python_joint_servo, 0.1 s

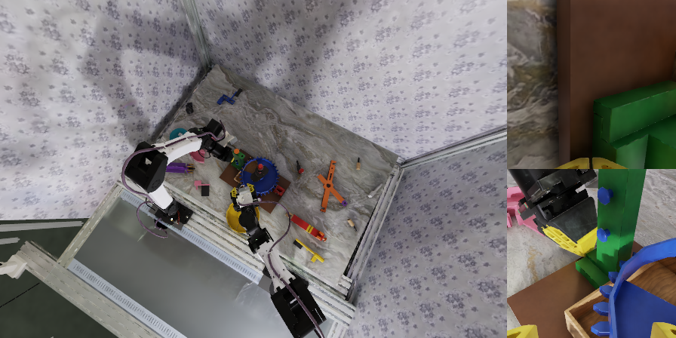R joints 62 90 32 38 15 5, 235 52 120, 65 69 -33, 73 -69 0, 49. L joints -5 108 62 -35 38 -7, 339 178 28, 9 -62 -78, -2 -78 62, 0. Camera 168 -44 942, 20 11 -97, 50 -87 0
right.servo_j([1.085, 1.574, 0.566, 0.664, 0.262, 0.090])
right.gripper.move(0.049)
left.servo_j([-0.093, 1.881, 1.082, -0.611, 0.664, -0.125])
left.gripper.move(0.000)

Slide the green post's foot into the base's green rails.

left.servo_j([-0.024, 1.866, 1.120, -0.720, 0.676, -0.032])
